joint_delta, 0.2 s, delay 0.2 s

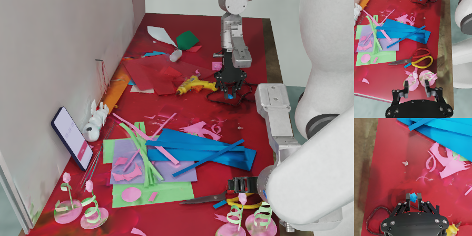R joints 41 57 -74 -125 -6 46 64, 237 -118 76, -6 24 -97, 96 27 0, 15. L joints -14 114 65 -109 -49 -32 -46, 199 339 179, 14 -69 -71, -98 -19 0, 34. Camera 273 820 661, 10 -80 -59, -99 -13 0

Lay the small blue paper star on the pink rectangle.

R496682529559534223506498 L500500500500500500500502
